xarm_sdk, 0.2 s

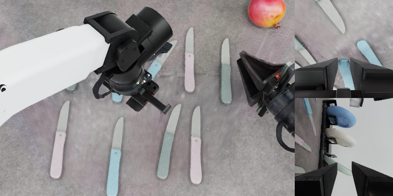R 336 -197 134, 82 57 -3, 4 0 100, 24. L 311 -7 48, 12 -12 -99, 67 74 -1, 20. Camera 2 -15 723, 41 -2 -91, -1 -100 2
right.set_servo_cartesian([336.3, -197.1, 133.8, 92.0, -1.5, 124.6])
right.set_gripper_position(224)
left.set_servo_cartesian([310.6, -6.5, 48.3, -179.6, 9.6, 138.2])
left.set_gripper_position(180)

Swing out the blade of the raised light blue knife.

right.set_servo_cartesian([337.1, -199.0, 139.0, 91.0, -0.2, 124.0])
right.set_gripper_position(238)
left.set_servo_cartesian([320.0, -22.4, 39.3, -179.4, 10.9, 149.8])
left.set_gripper_position(0)
